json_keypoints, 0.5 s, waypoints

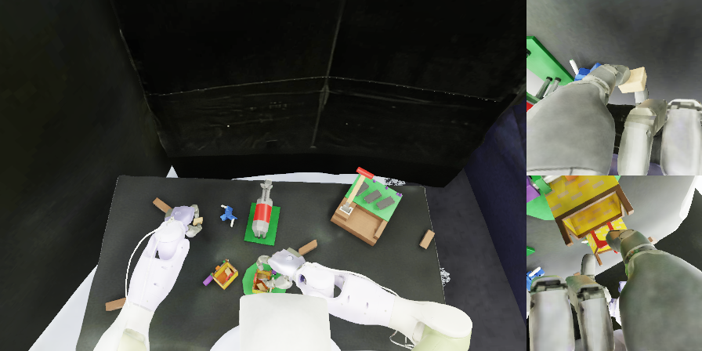R 355 20 103, -9 51 -86, -96 -26 -5, 27, tips -40 -85 194, -37 -117 193, -18 -81 94, 4 -77 91, 19 -89 78. L 557 247 58, 13 -24 -96, 95 32 5, 15, tips -39 89 191, -39 113 191, -19 77 97, 5 76 97, 19 85 80. Camera 75 38 1285, 47 -2 -88, -2 -100 1
{"right": {"points": [366.4, -41.2, 205.6, 377.8, 25.7, 103.9, 332.4, 13.4, 101.6], "thumb": [-40.2, -85.0, 194.3], "index": [-36.9, -116.6, 192.8], "middle": [-17.8, -80.9, 93.7], "ring": [3.8, -77.5, 91.1], "little": [19.0, -89.1, 77.6]}, "left": {"points": [541.2, 275.6, 173.9, 573.5, 252.7, 59.2, 540.9, 241.6, 57.5], "thumb": [-39.1, 89.5, 190.8], "index": [-38.6, 113.1, 191.5], "middle": [-19.2, 77.2, 97.2], "ring": [4.6, 75.9, 97.2], "little": [18.6, 85.4, 80.4]}}

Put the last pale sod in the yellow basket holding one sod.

{"right": {"points": [367.3, -41.3, 232.4, 380.0, 25.7, 130.6, 332.4, 12.9, 128.2], "thumb": [-40.0, -85.3, 194.1], "index": [-36.6, -115.8, 192.5]}, "left": {"points": [541.3, 275.5, 173.9, 566.8, 250.2, 59.0, 547.9, 243.8, 57.9]}}
